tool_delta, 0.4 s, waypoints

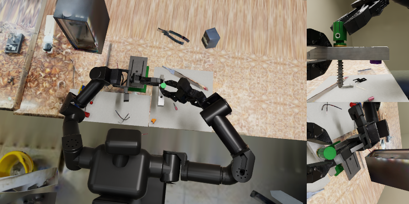R 61 1194 430, -67 56 48, 57 -1 82, 39. L 44 1245 472, 99 13 -6, -13 99 8, 26. Camera 1445, 0 96 28, 100 0 0

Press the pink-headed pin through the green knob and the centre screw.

R487497453494497500495 L500501499500500500474
